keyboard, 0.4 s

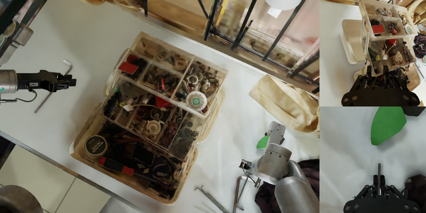R 282 1124 135, 3 100 6, 90 0 -44, 4. L -239 875 340, 80 56 23, 57 -55 -62, 22. Camera 1135, 0 96 29, 100 0 0

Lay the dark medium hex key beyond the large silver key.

R> a6 r35 i2 j3 x4 L> d28 f3 s14 k3 e2 l5
